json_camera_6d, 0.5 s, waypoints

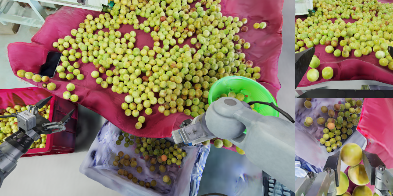R 136 156 678, -19 35 92, -36 -89 27, 31. L -300 16 597, 47 -68 56, 88 44 -20, 101. Camera 1091, -1 -34 -94
{"right": {"position": [0.136, 0.156, 0.678], "rotation": [-0.912, 0.281, -0.297, -0.363, -0.892, 0.270], "gripper": 0.031}, "left": {"position": [-0.300, 0.016, 0.597], "rotation": [0.115, -0.587, -0.802, 0.876, 0.440, -0.197], "gripper": 0.101}}

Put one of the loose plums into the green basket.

{"right": {"position": [0.135, 0.140, 0.636], "rotation": [-0.912, 0.282, -0.298, -0.363, -0.892, 0.270], "gripper": 0.026}, "left": {"position": [-0.300, 0.016, 0.597], "rotation": [0.115, -0.587, -0.802, 0.876, 0.440, -0.197], "gripper": 0.101}}
